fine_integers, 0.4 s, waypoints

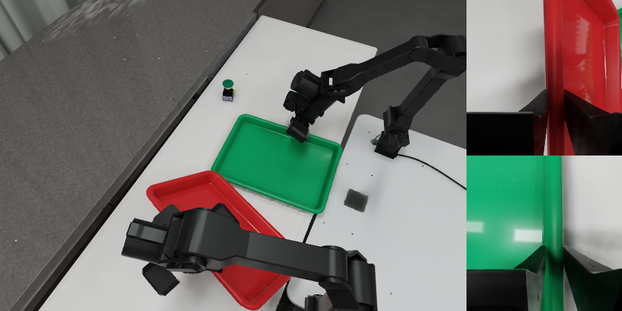R 292 -180 31, 41 20 -89, 11 -98 -17, 13. L 309 331 207, 31 -28 -91, -34 -93 17, 10. Camera 122 497 874, 28 -49 -83, -87 -49 0
29225,-18027,3124,-28766,-1044,-6355,1302,30926,33113,20745,28255,-4508,5231,970

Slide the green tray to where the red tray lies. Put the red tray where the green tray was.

29189,-7731,3124,-28829,-696,-6302,0,26856,35876,23945,28752,465,6196,0
